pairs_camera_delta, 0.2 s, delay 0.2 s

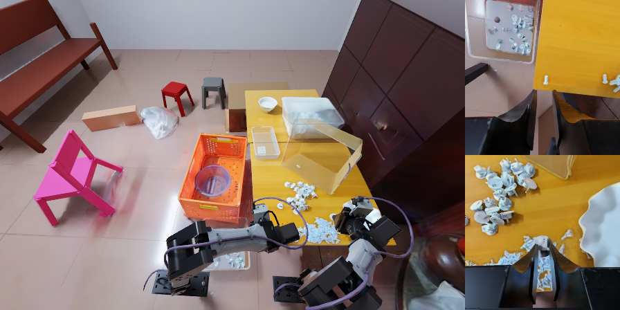R 436 259 773, 3 -33 94, 99 16 2, 15. L 120 345 774, -2 15 99, 98 -17 4, 21. Camera 1371, -1 -63 -78

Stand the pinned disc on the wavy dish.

R: position x=+136 y=+7 z=-5 rotation rx=-3.2 ry=+21.2 rz=+23.4 grip=-15 | L: position x=+10 y=+6 z=-1 rotation rx=+16.5 ry=+1.7 rz=+5.7 grip=+5
